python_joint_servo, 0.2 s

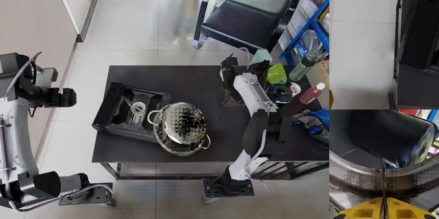R joints 0 98 83 -66 50 -27, 338 -425 208, 11 -76 -64, 35 -57 74, 2. L joints 14 77 97 -83 7 11, 275 348 314, 46 0 -89, 2 -100 1, 94. Camera -124 -13 889, 51 -3 -86, -5 -100 1
right.servo_j([0.004, 1.705, 1.447, -1.158, 0.872, -0.471])
right.gripper.move(0.002)
left.servo_j([0.239, 1.347, 1.689, -1.451, 0.117, 0.198])
left.gripper.move(0.094)

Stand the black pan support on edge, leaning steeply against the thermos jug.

right.servo_j([-0.032, 1.593, 1.305, -1.010, 1.049, -0.741])
right.gripper.move(0.000)
